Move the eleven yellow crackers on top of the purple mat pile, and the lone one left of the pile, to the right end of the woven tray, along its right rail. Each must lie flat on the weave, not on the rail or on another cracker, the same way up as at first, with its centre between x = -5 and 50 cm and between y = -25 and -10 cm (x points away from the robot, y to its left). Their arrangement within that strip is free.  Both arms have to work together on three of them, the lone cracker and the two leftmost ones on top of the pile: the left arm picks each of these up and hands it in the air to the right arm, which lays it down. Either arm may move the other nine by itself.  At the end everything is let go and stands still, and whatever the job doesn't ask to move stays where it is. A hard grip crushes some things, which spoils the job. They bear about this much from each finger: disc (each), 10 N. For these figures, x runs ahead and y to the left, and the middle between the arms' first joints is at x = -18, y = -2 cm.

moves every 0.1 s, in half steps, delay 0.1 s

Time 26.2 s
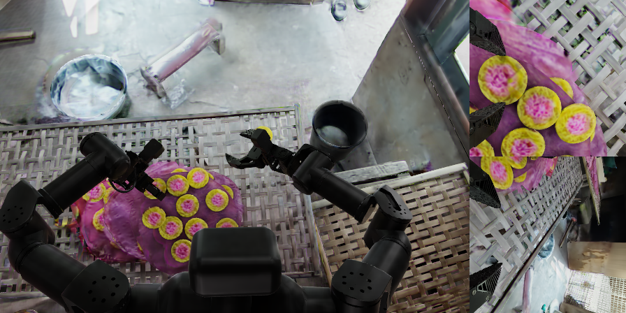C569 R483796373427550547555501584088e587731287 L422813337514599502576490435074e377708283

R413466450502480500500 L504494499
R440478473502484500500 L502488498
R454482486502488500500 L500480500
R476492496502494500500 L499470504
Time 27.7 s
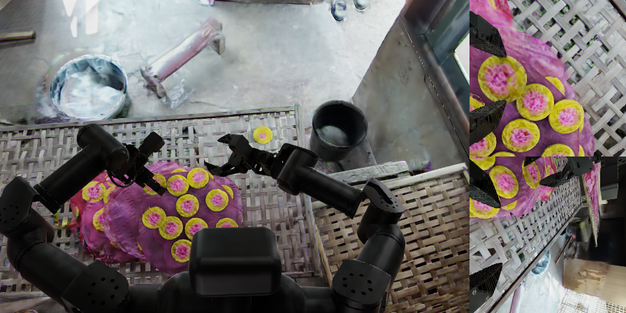C569 R469791366422549538544500590088e584730290 L425803342513599504578492438072e380706288

L587478596506486501500
L586482598506482503500
L595488594506482503500e600498576
L601492587505482505500e606490569
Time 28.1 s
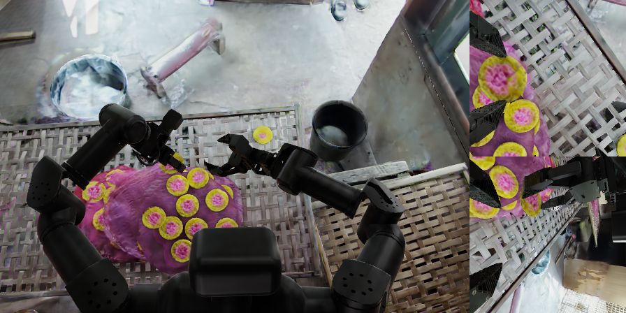C569 R469791366422549538544500590088e584730290 L444800361510599509585496448072e396709301

L590496565505484505500
L586498542504488503500
L560504515502492502500
L549502500502496502500
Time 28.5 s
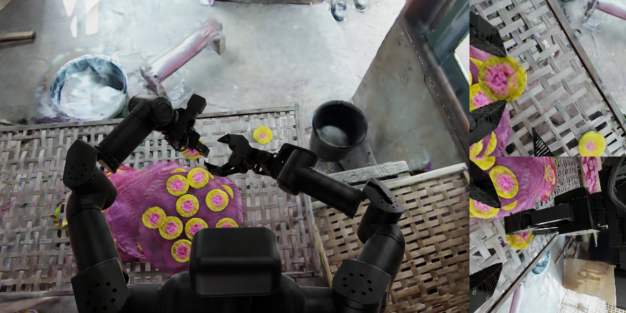C569 R469791366422549538544500590088e584730290 L460799370507599512589500455072e411709310

L521504496
L509504497
hold
hold
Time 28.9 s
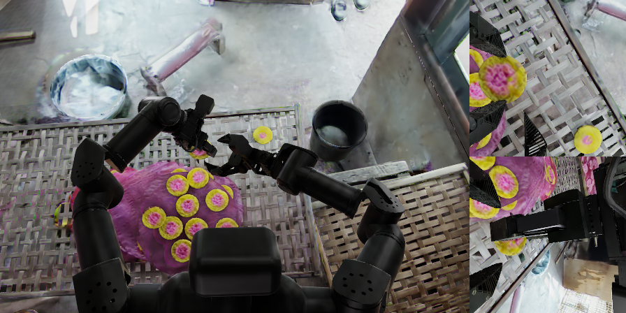C569 R469791366422549538544500590088e582731291 L463799370506599513590501456072e414710310

hold
R482510509
R467518516
R454522518
R453524522
R462518518
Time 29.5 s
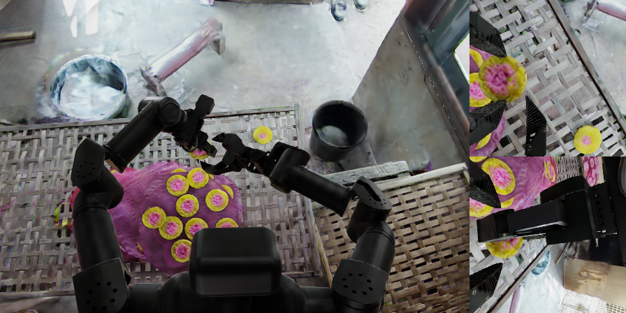C569 R462796370422550538544500590088e576733293 L463799370506599513590501456072e414710310

R471512513
R484504509500500500489
R493500505500500500489
R499496504500500500483
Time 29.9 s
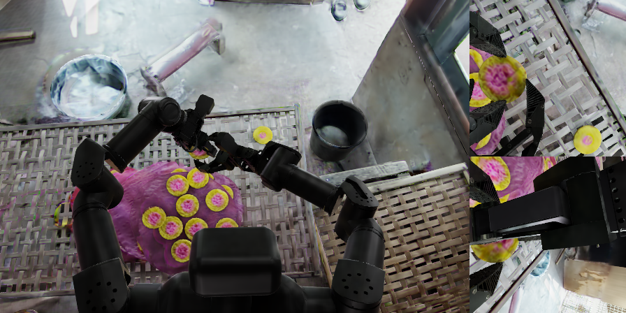C569 R458798371422550538544500590081e570734294 L463799370506599513590501456072e414710310

R502498502500500500488
R502496502500500500493
L504498501
L504498501
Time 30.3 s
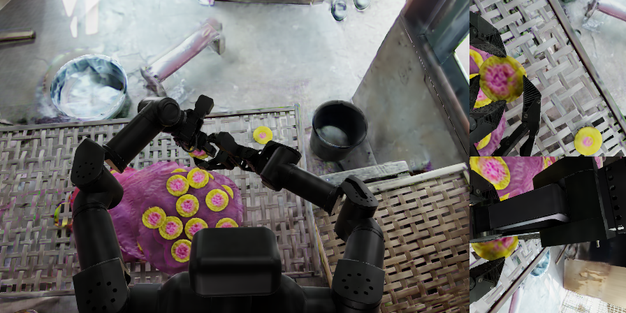C569 R459798371422550538544500590072e570734294 L462800370505599513590501456072e413710310

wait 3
L502498500500500498517
L502496500500500498517
L500486500500500500514
L496480499500498502506
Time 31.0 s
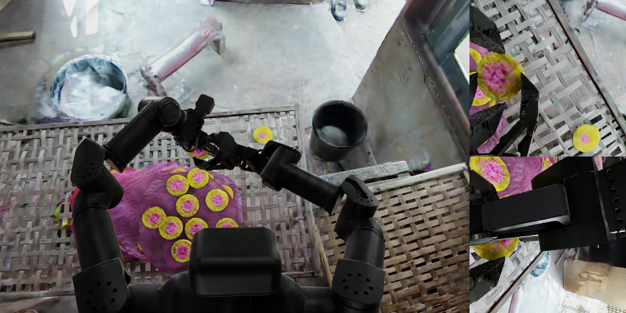C569 R458798371422550538544500590072e571734294 L463798370506599513590500456087e413709310

R521502498500502500500 L483472505
R538504490500504502500 L472468511e483468503
R581512492500508502500 L449476503e462470495
R609520491498510502500 L430486494
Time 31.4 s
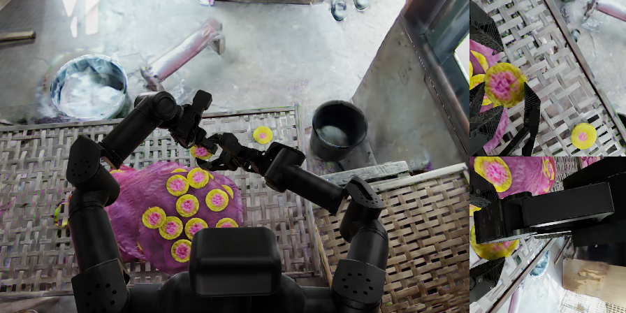C569 R464797369421548539545501589072e577733291 L460792371506599513590500456088e408706309

R632530501496512499500 L416500449500494502500
R635534505496512499500 L412506411500488502500
R636540514498512502500 L414516386500472502500
R633548515498512502500 L424518377500460502500
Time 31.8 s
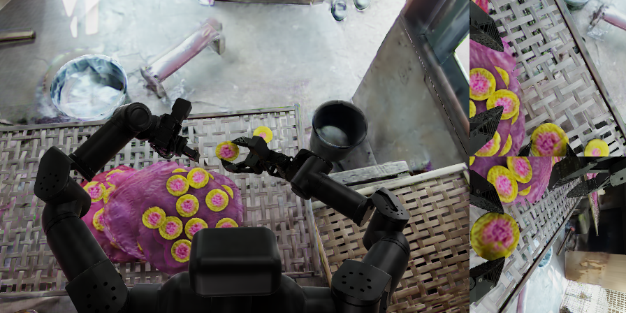C569 R489801371423547544551503586072e588732284 L443792357504599515595501467088e390706297

R627562516496512499500 L434524367500452502500
R615566516496512499500 L438526367499446504500
R587568513496510499500 L445530362499444504500
R561570509496508499500 L447532363500442502500
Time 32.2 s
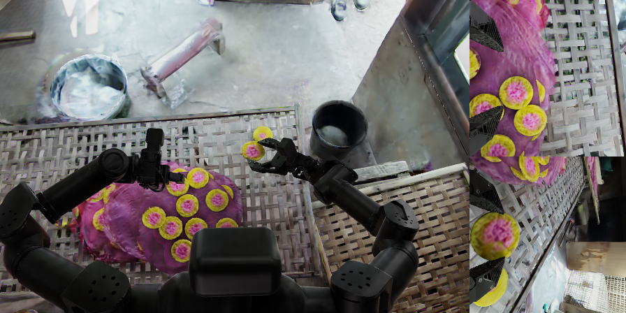C569 R511812375426547549557505582072e591734280 L431796334496598517600503507088e372707276

R528556503 L455538376498446502500
R510544500 L462542390497450504500e476494429
R502526498500500500511 L479538425497460504500
R502516498500500500511 L487538447496466501500
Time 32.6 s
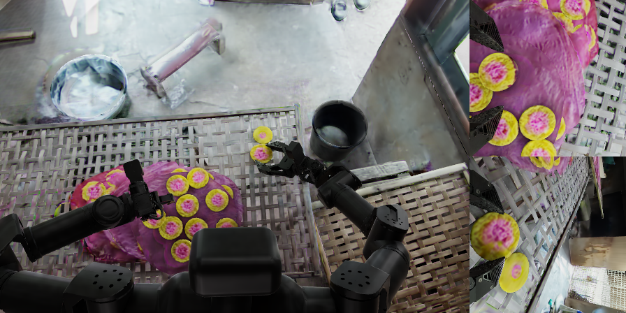C569 R514821375427547549558505581073e587737280 L424803315489598515591504542088e366705262

R502508498500500500509 L494522479500482502500
R500506498 L498510486
R500504498 L501502496
R500504498
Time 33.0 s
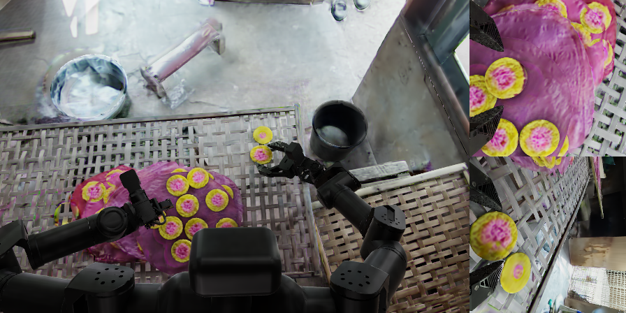C569 R514821375427547549558505581082e586738280 L423805312487598514587505549088e366706260

R502504498
L498502498
hold
hold
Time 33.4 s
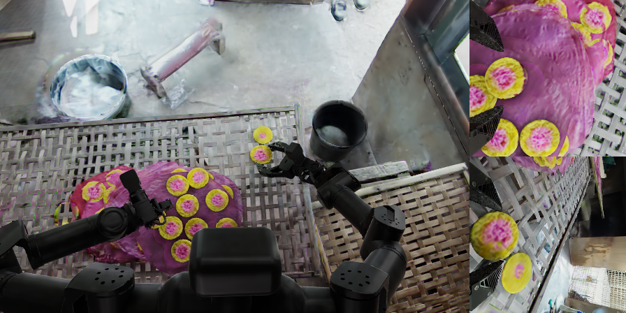C569 R514822375427547549558505581082e588737279 L423805312487598514587505549088e366707260

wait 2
R494480497500500500506 L498510498498500500500
R490458496500500500506 L498522498496500497500
R463428491500496498505 L501530496
R441410490503492496500 L501532496494500499500
R406404481504488499500 L501526496
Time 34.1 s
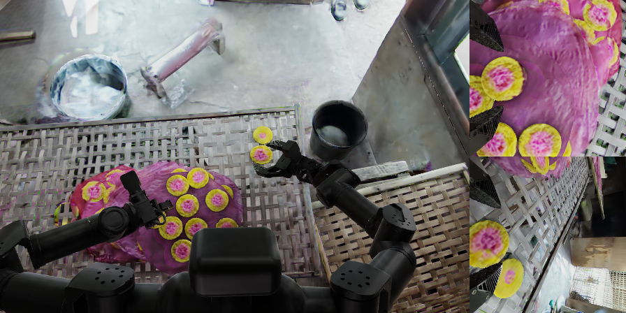C569 R507810373427549548557505582088e592734280 L423810312488599511587506549088e366708261

R394418477504488499500 L500518500
R381430473504488499500 L500508498500500500489
R375436474502488498500 L502502498500500500489
R382446477502486498500 L502498500500500500483
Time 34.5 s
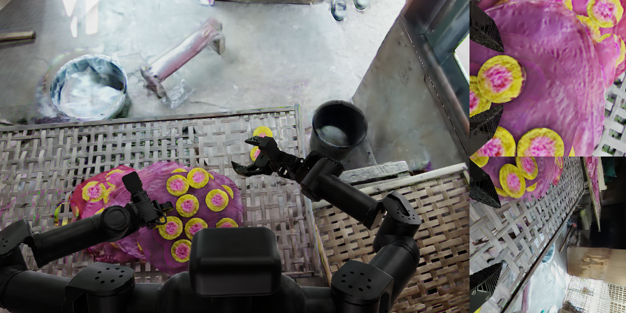C569 R486798368425550543551503586088e591730284 L423813312487599510587506549082e367710261

R395454484504486499500 L502498500500502500488
R426472491504490499500 L502494500500502500493
R448484497502492498500 L502494500
R478496500 L502486500
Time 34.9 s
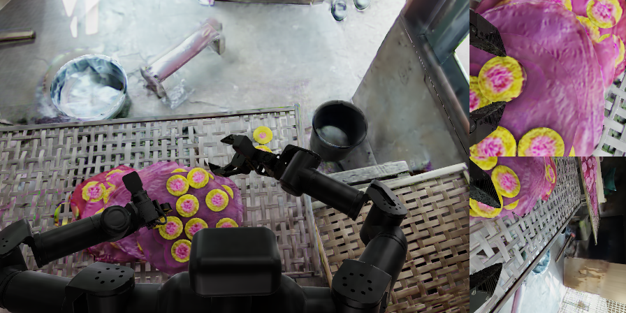C569 R470792366422550538544501590088e585730289 L423812311487599510587506548072e367709261

R491496503 L500478500
L499470504
L499464504
L499476504
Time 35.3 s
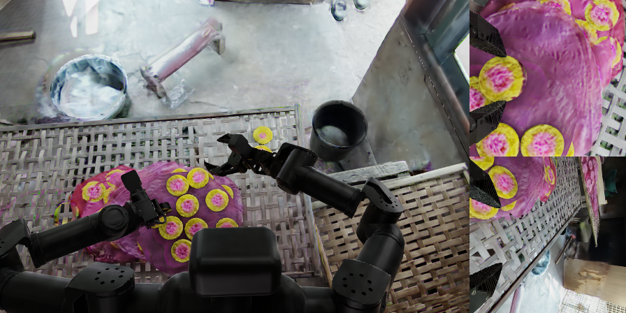C569 R469791366422550538544500590088e583730291 L423807311487599510587506548072e366708261

L499490504
hold
hold
L507488517500506498500
L514478535500514498500
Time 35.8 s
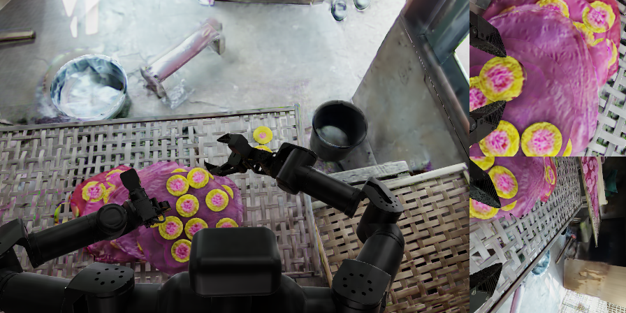C569 R469791366422550538544500590088e583730291 L424805312488599510588506547072e367707262

L529474578502526498500
L544476607503538496500
L556478632503546496500
L557480636503550496500
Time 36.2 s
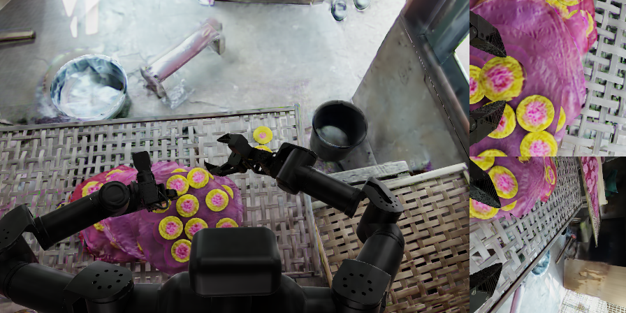C569 R469791366422550538544500590088e583730291 L431802329492599512597505522072e373711273

L565482637503552494500
L564484635503554494500
L571488628503552496500
L574490625500548498500e627494608
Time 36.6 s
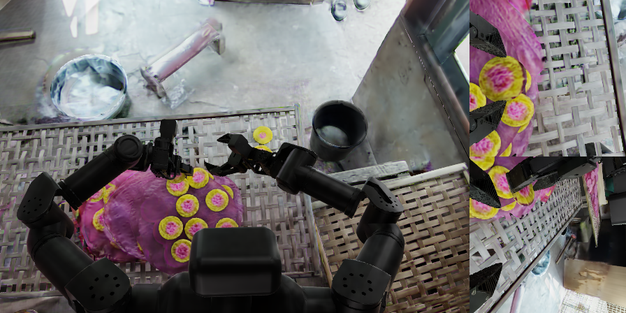C569 R469791366422550538544500590088e583730291 L445800354501599514598501482072e390713294

L578492599500542498500e626488589
L580490577501534496500
L562494539500522498500
L547496512500510500500
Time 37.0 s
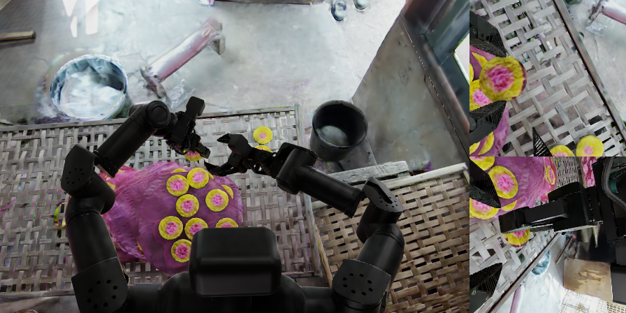C569 R469791366422550538544500590088e583730291 L460799370507599513591499458072e409711308

L520502500
L506500499
hold
hold
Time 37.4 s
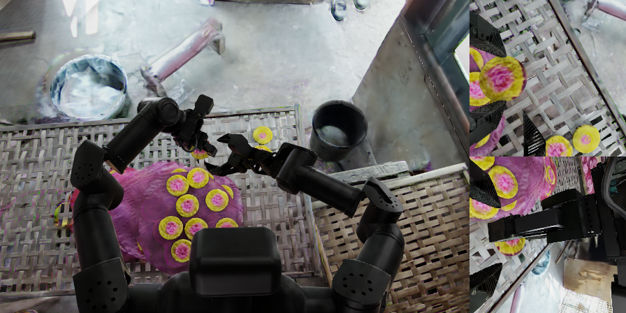C569 R469791366422550538544500590088e582730291 L463799370507599513590500457072e413711310

hold
R484510507
R469520517
R456524519
R454524520
R463520516
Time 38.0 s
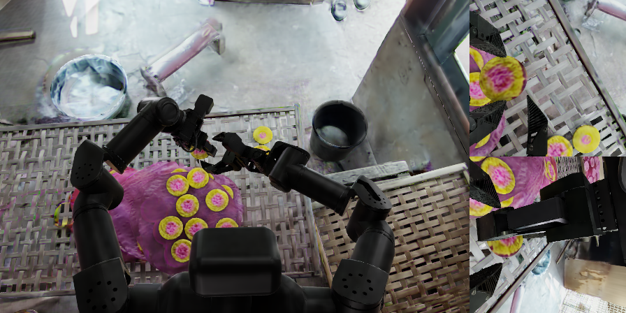C569 R462796370422550538544500590088e576732293 L463799370507599513590500457072e413711310

R472514511502498498500
R485508505502498498489
R491502503500500500489
R498500500500500500483
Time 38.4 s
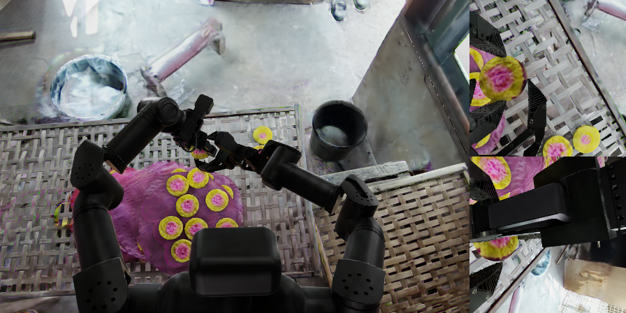C569 R459798372422550538544499590081e570733295 L463799370507599513590500457072e413711310

R500498500500500500488
R500498500500500500493
hold
hold
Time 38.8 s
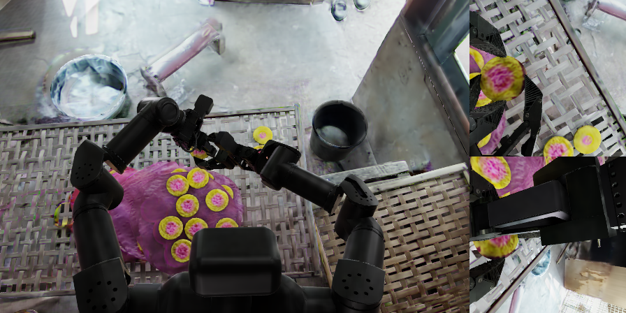C569 R459798372423551538544499590072e570733295 L462799369506599512590500457072e413711310

hold
L502498502500500500516
L502498502500500500516
L502488500500500500513
L500478498500500500506
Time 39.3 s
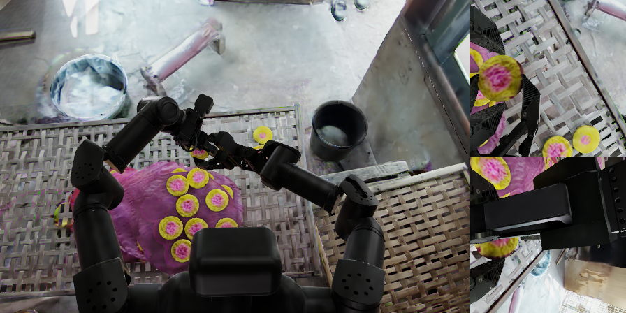C569 R458798371422550538544499590072e571733294 L463799370507599513590500457086e413710310

R521500494 L487468506
R539502485500500502500 L474466512e487464506
R578510473497500504500 L453472516e477462502
R604518461 L432480518
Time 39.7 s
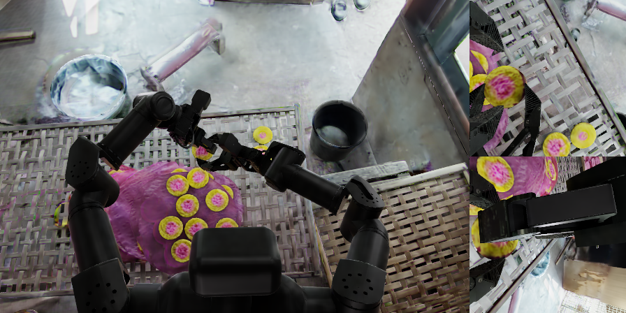C569 R464797368421549537542500591072e578733291 L460792371508599513590498456087e409706310

R627526459498502502500 L398482504
R630530456 L378480491502502500500
R632540456496502501500 L364482478506504499500
R630546456 L370482467509504497500
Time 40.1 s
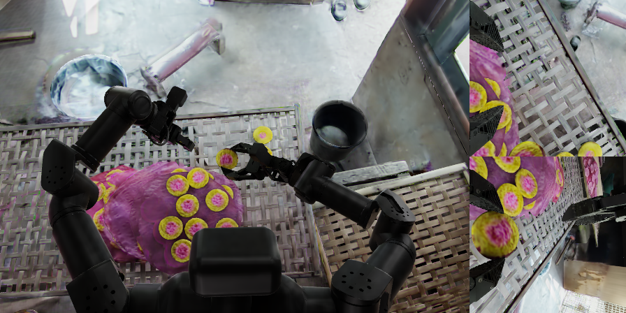C569 R488800360420547537543502590072e593731281 L437789371508599515589499455087e396701303

R623558459496502499500 L374486456509506495500
R616566462496502499500 L376488452511508494500
R589572469 L377490448512508492500
R565574477496502499500 L378490444514508492500
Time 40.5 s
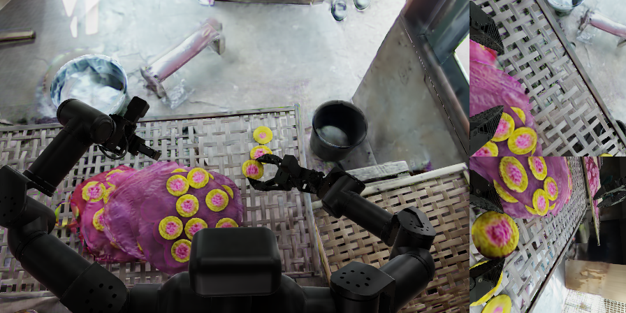C569 R509811354419546537543504590072e600730273 L412785362515596522587499450087e376697284

R531558483 L377494438513510494500
R512548488 L380496434511510494500
R499528494498500500511 L397498439509508494500
R499518496498500500511 L408500447509506495500
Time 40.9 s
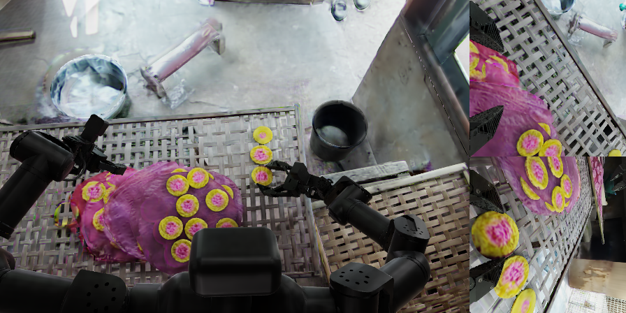C569 R514819352419547537544505590073e598733271 L389783352522593531583499444087e364692261

R501508496500500500509 L436502460507504495500
R501506496 L453504469505502497500
R501506496 L478504484
R500504498 L489504492
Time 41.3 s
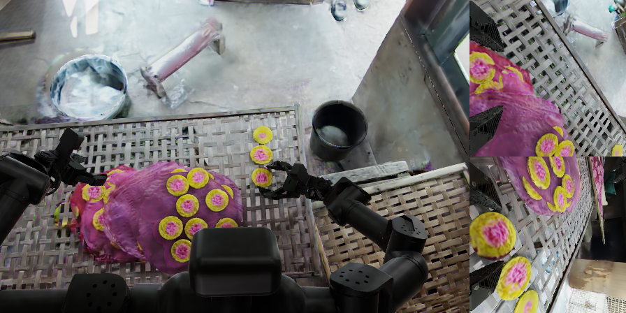C569 R514820352419546537544505590082e598734271 L380783347525591534581500441087e361689250

R500504498 L498504498
L498504498
L498504498
L498504498
hold
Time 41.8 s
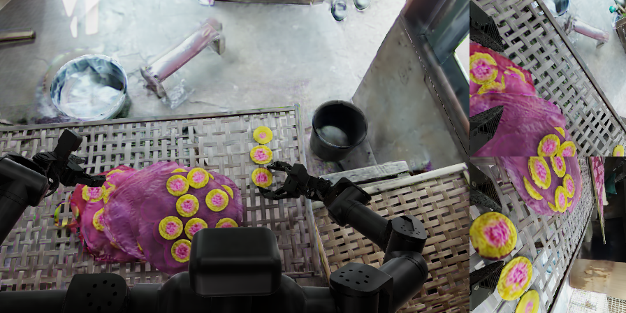C569 R514820352419547536544505590082e598734271 L380783346525591534581500441087e361689250

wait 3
R494484499500500500506
R486466500500498500506
R455446500497494493505
R429438502496492487500
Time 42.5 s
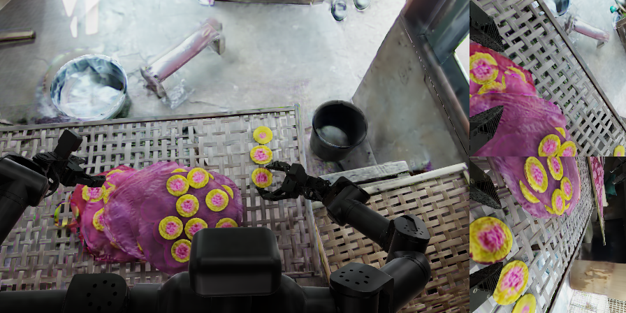C569 R510817351421550535543506590087e599732273 L380783346525591534581500441087e361689250

R392432501497486485500
R382446500493484483500
R368454499493482481500
R364458499494480479500
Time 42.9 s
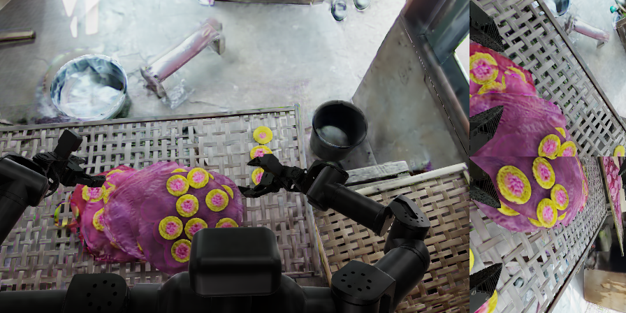C569 R490810350426563524536507593088e593728284 L380783346525591534581500441087e361689250

R364466499492480478500
R364472500492480478500
R384486502493482481500
R399494498493482481500
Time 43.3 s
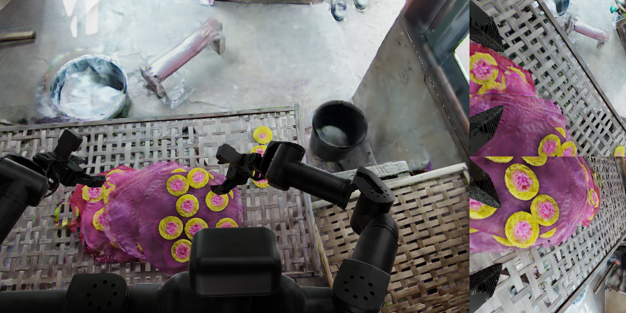C569 R465807348435576510525509597088e574726298 L380783346525591534581500441087e361689250

R437508499495486483500
R457508503496490487500
R487510504497496491500
R493500503
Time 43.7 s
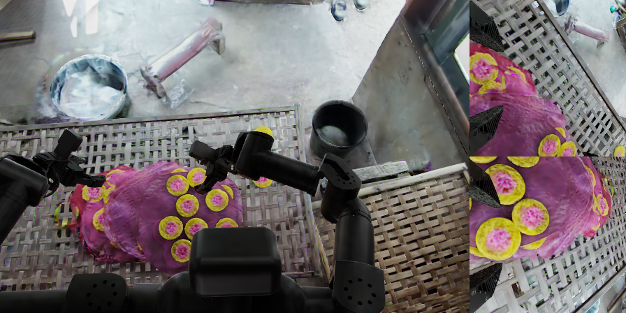C569 R456809348443582502519510598088e559723305 L380783346525591534581500441087e361689250

hold
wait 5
R502516502
R502534502
R500540498
